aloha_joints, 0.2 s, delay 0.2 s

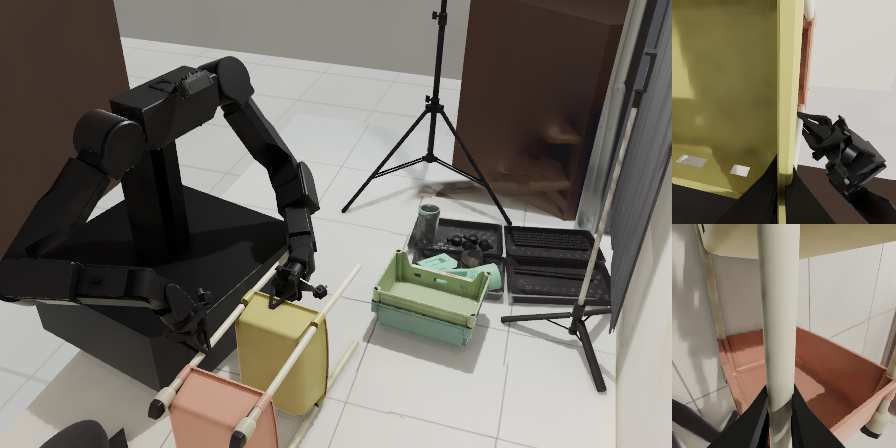R joints 2 53 20 -113 12 49 35, 435 -305 296, 52 10 -85, 84 11 53, 14. L joints 24 -16 -59 75 115 -6 -35, 478 -98 300, 10 -98 -16, 2 -15 99, 2. Torso joints 312. Base. Camera 1266 -1077 1403, -43 70 -56, 85 52 0
[0.426, -0.283, -1.038, 1.313, 2.006, -0.103, -0.607, 0.02, 0.041, 0.931, 0.357, -1.979, 0.210, 0.849, 0.609, 0.14, 0.312, 0.000, 0.000, 0.000]

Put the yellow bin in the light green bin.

[0.433, -0.291, -1.009, 1.331, 1.979, -0.046, -0.659, 0.00, 0.028, 0.932, 0.357, -1.963, 0.193, 0.870, 0.626, 0.00, 0.312, 0.000, 0.000, 0.000]
